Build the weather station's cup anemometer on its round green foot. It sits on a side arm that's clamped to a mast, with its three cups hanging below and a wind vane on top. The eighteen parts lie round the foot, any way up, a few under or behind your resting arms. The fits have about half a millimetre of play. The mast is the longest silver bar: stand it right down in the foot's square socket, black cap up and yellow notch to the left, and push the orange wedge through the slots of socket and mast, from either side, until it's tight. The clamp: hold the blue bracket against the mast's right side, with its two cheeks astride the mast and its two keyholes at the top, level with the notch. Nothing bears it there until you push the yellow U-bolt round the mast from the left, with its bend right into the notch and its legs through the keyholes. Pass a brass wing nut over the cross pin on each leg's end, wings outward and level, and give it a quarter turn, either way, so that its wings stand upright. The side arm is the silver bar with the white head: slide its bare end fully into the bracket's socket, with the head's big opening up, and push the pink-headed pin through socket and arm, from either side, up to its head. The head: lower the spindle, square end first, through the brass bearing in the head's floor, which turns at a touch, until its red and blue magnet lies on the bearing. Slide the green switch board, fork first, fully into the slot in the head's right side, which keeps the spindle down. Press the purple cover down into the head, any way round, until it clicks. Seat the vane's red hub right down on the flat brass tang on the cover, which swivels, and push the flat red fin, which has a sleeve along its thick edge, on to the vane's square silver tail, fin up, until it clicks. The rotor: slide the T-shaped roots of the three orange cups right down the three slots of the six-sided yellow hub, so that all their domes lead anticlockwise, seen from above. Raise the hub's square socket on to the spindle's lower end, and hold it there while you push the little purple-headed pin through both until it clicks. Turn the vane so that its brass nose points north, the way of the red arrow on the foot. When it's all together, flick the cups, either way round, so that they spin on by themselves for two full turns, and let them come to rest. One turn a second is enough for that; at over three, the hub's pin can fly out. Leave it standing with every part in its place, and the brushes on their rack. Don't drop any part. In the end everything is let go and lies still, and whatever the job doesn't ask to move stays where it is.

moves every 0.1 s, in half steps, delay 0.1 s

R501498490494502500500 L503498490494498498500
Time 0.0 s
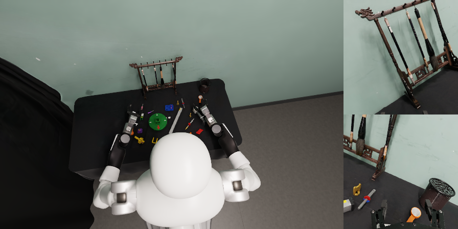C564 R543792418460510591585467541070e599766285 L431788406519510598590537479070e406762265

R501494482488504501500 L503496482486496497500
R504486466480508501500 L506492466476492494500
R505482454474510500500 L507490454470490492500
R502478446472510502500 L514486447468490492500
R504478444470512502500 L512486447466488492500
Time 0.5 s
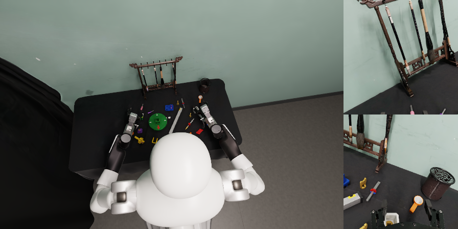C564 R544791411466526590588475540070e602764281 L432788399513529595594528478070e404761260

R504478444470512502500 L514484447466488492500
R502476446472510502500 L514484449468490492500
R504476448470510502500 L513484451469490490500
R502476448470512502500 L515484451467488490500
R499474452474512504500 L515482453469488490500
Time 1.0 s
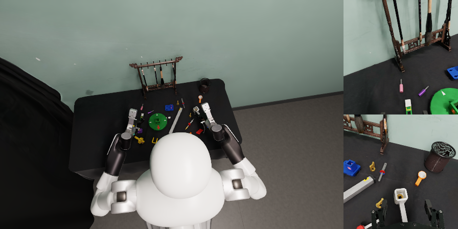C564 R545787396475552581592488536070e603764276 L435787384507557582597514482070e405761257

R499476458476510504500 L515478463475490490500
R500480470484508503500 L510482475482492493500e498498524
R497480480488506503500e487506511 L509484481486494495500
R499488478488504503500e505494516 L499490480486496499500
R503486484490504499500 L501490484488496499500
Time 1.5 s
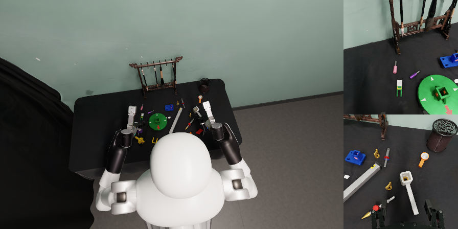C564 R545784387479567571595497531070e597768277 L438784375506573568599503488070e407763263

R503490486492504499500 L499492486490496501500e473476518
R503490490494502500500 L503494488492498499500e477480514
R503492488492502499500e527480518 L499494490492498499500
R503492488492502497500e523480520 L501494490492498499500
R503490488494504498500 L503492490492498497500e475476514
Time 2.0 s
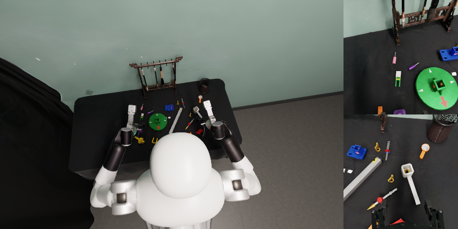C564 R546783383481573566596500528070e601765281 L438784371505580560600501491070e402759266

R500492494 L502494494e463464512
R498494500e518486507 L492496499
Re522484505
R504500500
hold
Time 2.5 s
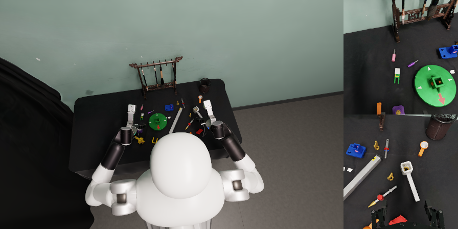C564 R546782381482574564597500526070e603763283 L439783370505581558600500491070e398755268

hold
hold
hold
Le480478505
Le461456507
L494498502e453444511
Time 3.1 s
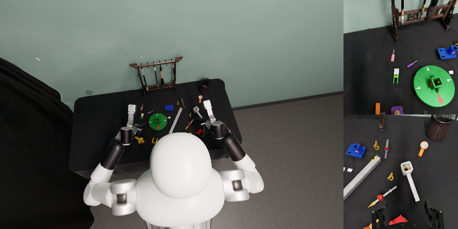C564 R546781381482574565596500526070e603763283 L439783370506581558600499492070e396752269

Le455438513
L496500500e453430513
L494502500e453422515
L492502499e455416517
L490502499e465428512
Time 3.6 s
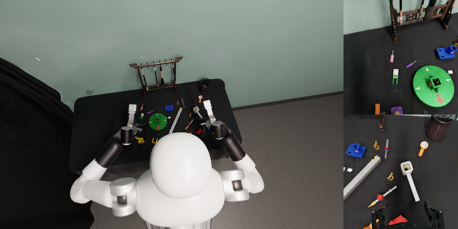C564 R546782381482574565596500526070e603763283 L440783370506581558600500490070e387740272

L488502497
L492504497
L494504498
L496502498
hold
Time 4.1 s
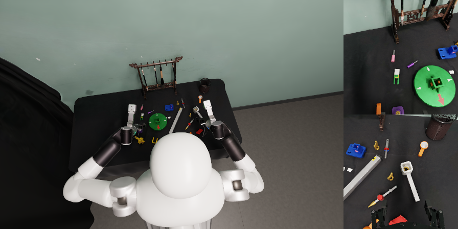C564 R546782381482574565596500526070e603763283 L439783370505581558600500491070e384734273

hold
hold
hold
hold
hold
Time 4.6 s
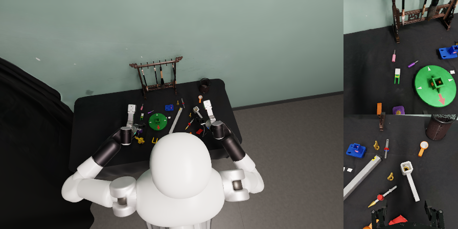C564 R546782381482574565596500526070e603763283 L439783370505581558600500491070e383732273

L500500500500500500460
L500500500500500500460
L500500500500500500470
L500500500500498500489
hold
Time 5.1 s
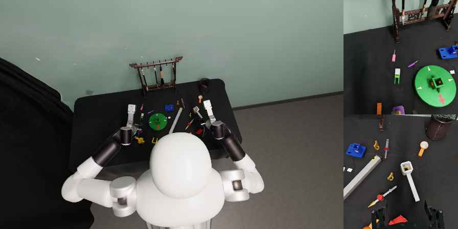C564 R546782381482574565596500526070e603763283 L439783370505581558600500492030e383732273

hold
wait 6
L508504505498502498500e504504506
L531518514492502493500e514514529
L564534526485504487500e532524560
L602538537479510485500e550528590
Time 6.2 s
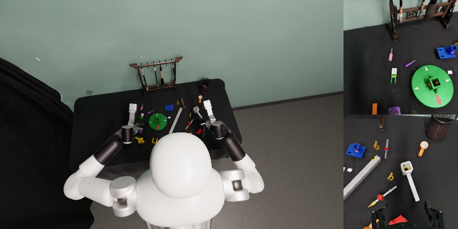C564 R546782381482574565596500526070e603763283 L443786371508583555600496491029e386734278

L633534543477516486500e568520613
L655522545477522490500e585504630
L664508541478528499500e601480637
L656492539481528509500e611456634
L636478537487528517500e616436618
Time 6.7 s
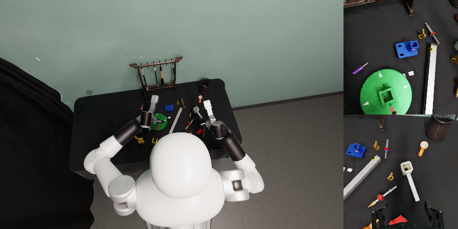C564 R546782381482574565596500526070e603763283 L478793380522592532596485477029e405735306

L610468536495524522500e612424596
L580466532501518522500e598426569
L554468526503514518500e575438545
L529478520501508512500e548460525
L509490511502502506500e521482509
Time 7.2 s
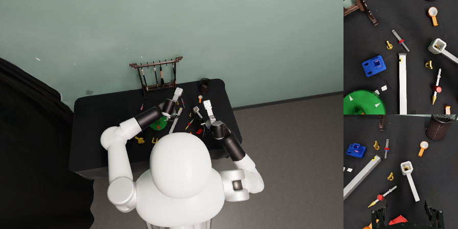C564 R546782381482574565596500526070e603763283 L501787386512596525592498462029e428720325

L500498504
hold
hold
hold
L498516500
L498534500
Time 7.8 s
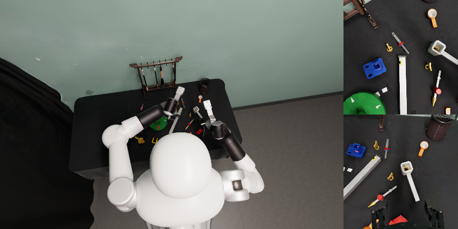C564 R546782381482574565596500526070e603763283 L501786387510596526592501461029e431718327

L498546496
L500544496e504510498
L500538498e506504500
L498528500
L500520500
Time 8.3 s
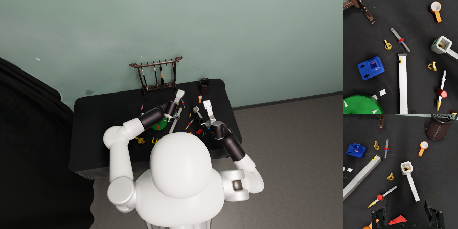C564 R546782381482574565596500526070e603763283 L501795387510596526592501461029e431721326

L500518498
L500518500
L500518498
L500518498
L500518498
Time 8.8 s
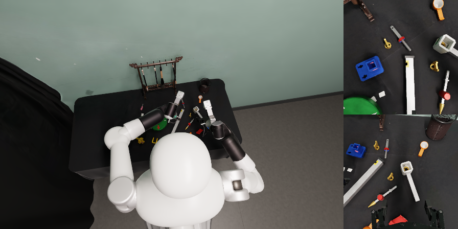C564 R546782381482574565596500526070e603763283 L501799387510596526592501461029e432722326

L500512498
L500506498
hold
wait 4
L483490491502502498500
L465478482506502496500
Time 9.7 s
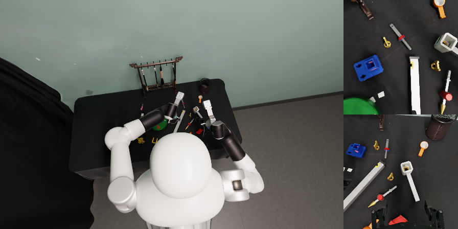C564 R546782381482574565596500526070e603763283 L501801387511596525592500461029e431723325

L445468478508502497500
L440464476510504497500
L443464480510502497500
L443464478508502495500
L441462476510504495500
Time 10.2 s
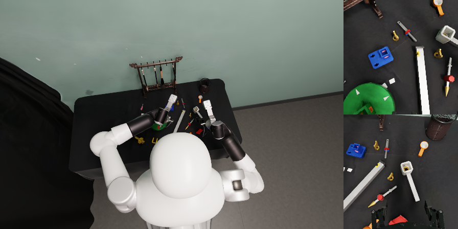C564 R546782381482574565596500526070e603763283 L490793380515594532591500458029e414721319

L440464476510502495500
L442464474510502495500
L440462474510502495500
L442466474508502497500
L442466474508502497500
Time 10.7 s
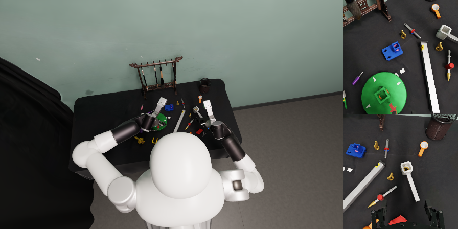C564 R546782381482574565596500526070e603763283 L476785374521590539589499455029e397718306

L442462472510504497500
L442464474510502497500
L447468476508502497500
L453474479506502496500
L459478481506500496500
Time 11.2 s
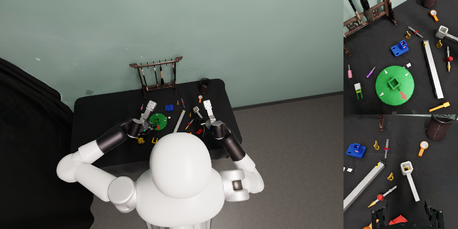C564 R546782381482574565596500526070e603763283 L464776368526585546588500452029e385714291

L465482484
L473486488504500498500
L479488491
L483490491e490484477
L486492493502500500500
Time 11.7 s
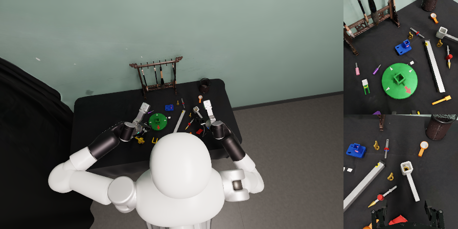C564 R546782381482574565596500526070e603763283 L457773364527583548587499451029e380711282

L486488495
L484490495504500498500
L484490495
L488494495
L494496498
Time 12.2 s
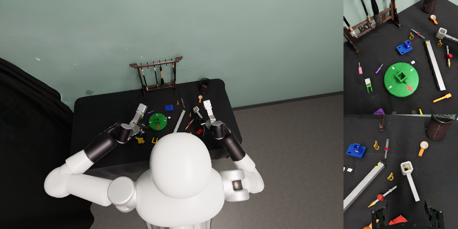C564 R546782381482574565596500526070e603763283 L454771363528582550587500451029e378709277

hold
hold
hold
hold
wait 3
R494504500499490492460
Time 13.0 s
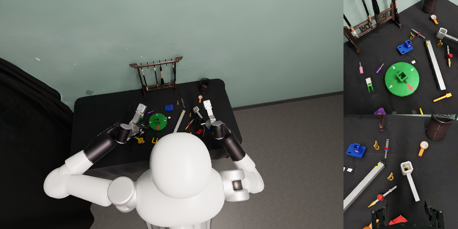C564 R546782381482574565596500526070e604762284 L454770363528582550587500451029e378709277

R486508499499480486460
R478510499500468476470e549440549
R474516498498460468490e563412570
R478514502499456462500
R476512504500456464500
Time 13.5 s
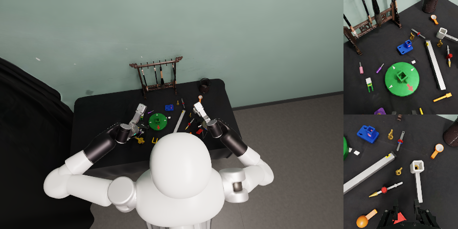C564 R540785379480579558585484551029e612751294 L454770363528582550587500451029e378709277

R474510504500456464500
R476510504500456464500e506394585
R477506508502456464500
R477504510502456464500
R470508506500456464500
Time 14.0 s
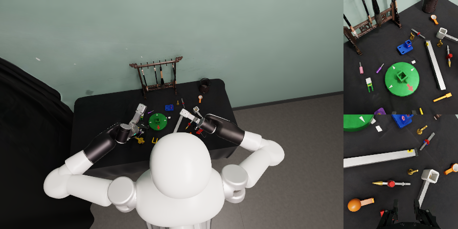C564 R532791378484586549549464579029e613728313 L454770363528582550587500451029e378709277

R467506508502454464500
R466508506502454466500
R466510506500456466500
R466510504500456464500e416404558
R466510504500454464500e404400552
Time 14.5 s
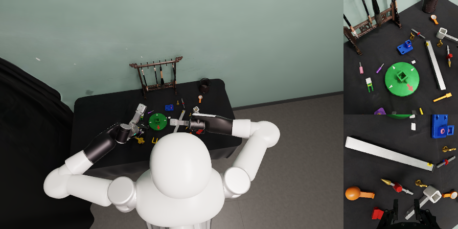C564 R524795377493590542502458591029e600710329 L454770363528582550587500451029e378709277

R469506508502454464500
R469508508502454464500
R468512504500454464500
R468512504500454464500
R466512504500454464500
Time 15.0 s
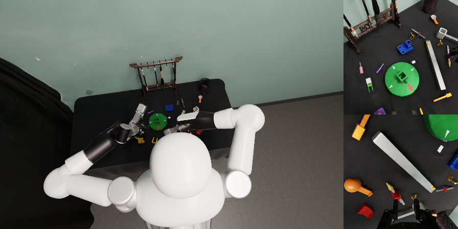C564 R516799376504591540453466581029e575692337 L454770363528582550587500451029e378709277

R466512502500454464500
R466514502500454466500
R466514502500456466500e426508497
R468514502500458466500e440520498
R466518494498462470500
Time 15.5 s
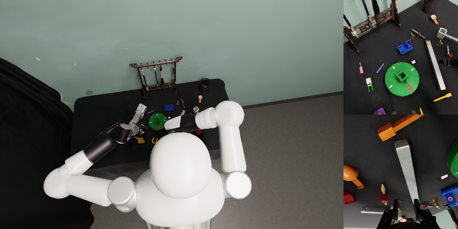C564 R508803377516589544417488554029e553687338 L454770363528582550587500451029e378709277

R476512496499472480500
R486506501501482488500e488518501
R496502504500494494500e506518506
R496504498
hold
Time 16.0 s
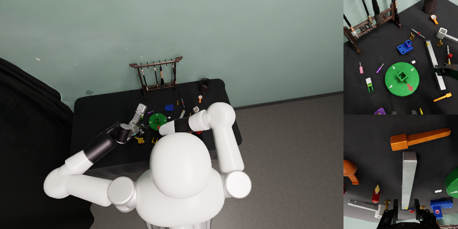C564 R504805376520587546408500539029e546691337 L454770363528582550587500451029e378709277

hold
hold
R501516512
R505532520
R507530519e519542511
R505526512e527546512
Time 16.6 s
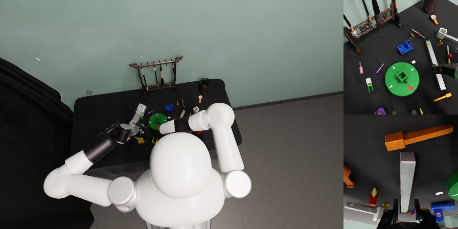C564 R505808379520586546408500539029e546694338 L454770363528582550587500451029e378709277

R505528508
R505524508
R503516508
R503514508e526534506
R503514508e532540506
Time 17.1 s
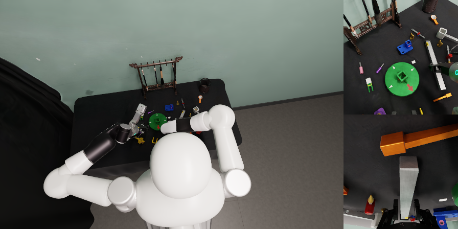C564 R506813382520586546408500539029e549702339 L454770363528582550587500451029e378709277

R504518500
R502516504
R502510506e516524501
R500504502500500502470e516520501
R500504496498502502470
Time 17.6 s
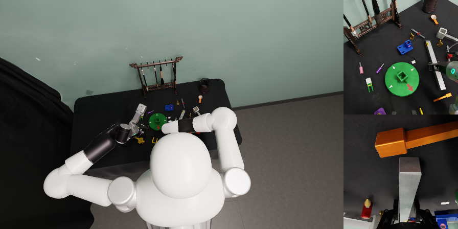C564 R506816383520586546408500539024e553708340 L454770363528582550587500451029e378709277

R498500498500500500481
R498500498500498500481
R498500500500498500481
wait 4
R498476496
R497452492
R486422493495506508490
R476408492489512517490
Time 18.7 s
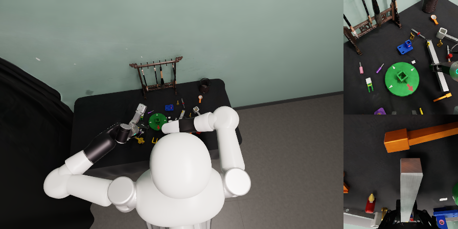C564 R506811381519588544408500539020e556706340 L454770363528582550587500451029e378709277

R466410506480520531490
R459418515473526540490
R458426521471530542490
R458432521471530542490
R459440519469528542490
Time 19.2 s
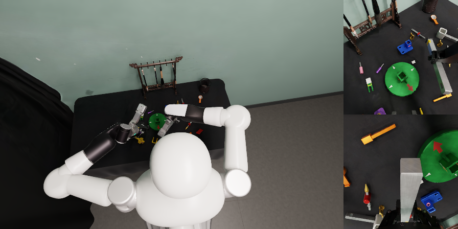C564 R496792380497598521419485557020e567700340 L454770363528582550587500451029e378709277

R461444517469528542490
R461450517469530544490e524512498
R461454515469530544490e520514497
R463458520469528540490
R459462517469528542490
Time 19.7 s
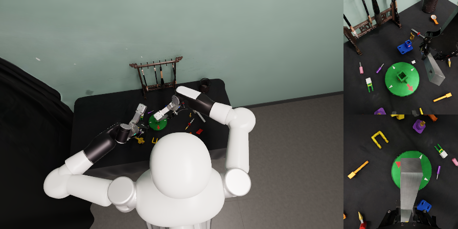C564 R484779383462593498443479580020e573704340 L454770363528582550587500451029e378709277

R459470515467528542490
R461474515467528542490
R461478517467528542490
R461482515467528542490
R465492514469526540490
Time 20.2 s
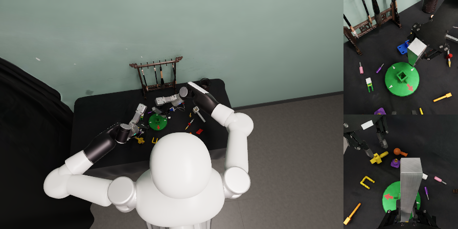C564 R472771386429569487471488595020e575715339 L454770363528582550587500451029e378709277

R469500510471524536490
R481512509483516521490
R494522506491506509490
R496510502496502506490
hold
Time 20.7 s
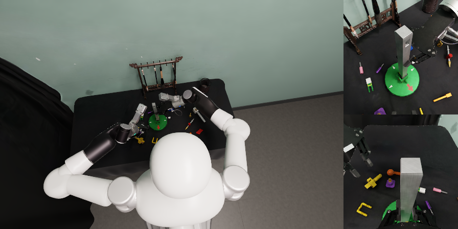C564 R467773387415551488486500599020e575725337 L454770363528582550587500451029e378709277

R500496502
R500496502
R500496502
R500496500
hold
hold
